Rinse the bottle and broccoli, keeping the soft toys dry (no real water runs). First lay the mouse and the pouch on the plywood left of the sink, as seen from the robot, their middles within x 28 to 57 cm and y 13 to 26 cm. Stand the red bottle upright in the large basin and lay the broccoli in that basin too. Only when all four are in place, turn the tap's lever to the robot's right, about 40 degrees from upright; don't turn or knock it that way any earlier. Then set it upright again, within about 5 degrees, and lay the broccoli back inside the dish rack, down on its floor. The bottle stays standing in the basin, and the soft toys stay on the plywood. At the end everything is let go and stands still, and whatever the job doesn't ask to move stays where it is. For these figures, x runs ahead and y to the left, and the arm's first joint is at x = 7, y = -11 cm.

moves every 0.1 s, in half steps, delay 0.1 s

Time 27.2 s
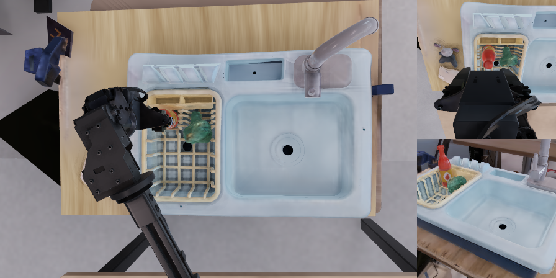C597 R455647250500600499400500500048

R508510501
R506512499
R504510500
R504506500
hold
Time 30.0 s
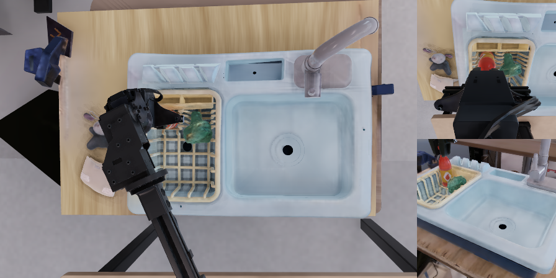C597 R456658251500600500400500500016

R500506500498500500485
R500504500500500500485
hold
hold
hold
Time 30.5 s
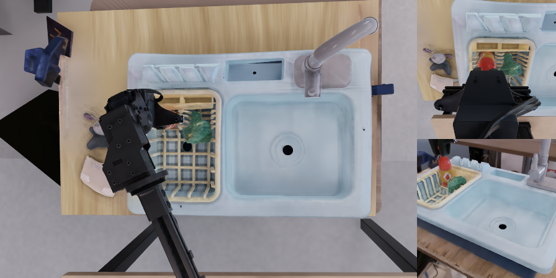C597 R456658251500600501400500499016

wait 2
R500484500
R500468500
R504446500
R508430497
R527438493
R545448487
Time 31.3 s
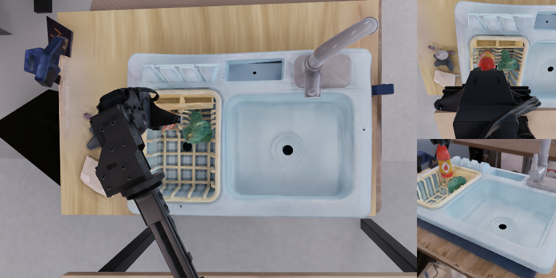C597 R457650250500600500400500499016

R562458481
R570466478
R572480476
R574486476
R574490474
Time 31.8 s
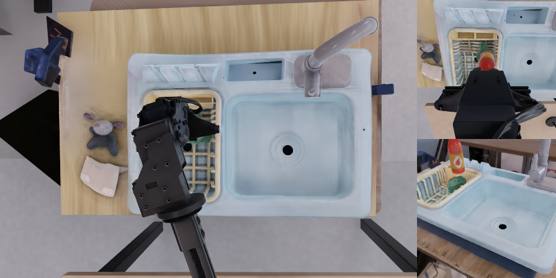C597 R472644246501600500400501499016

R572494474
R570500476
R570502476
R572506476
R570510476
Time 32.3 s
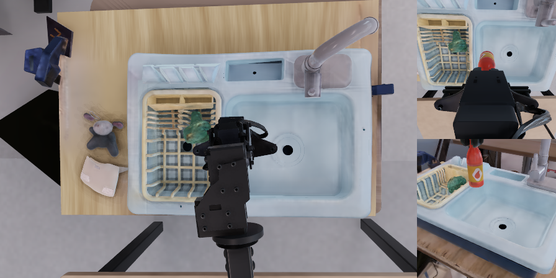C597 R491645240501600499400501498016

R568512476
R568514476
R568518476
R568520476
R566524479
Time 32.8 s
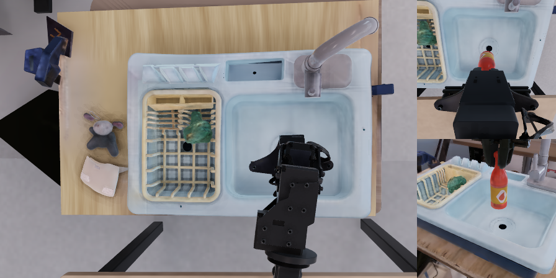C597 R508651235501600499400501498015

R562526479
R537516486
R527518489
R527524491
R527524489
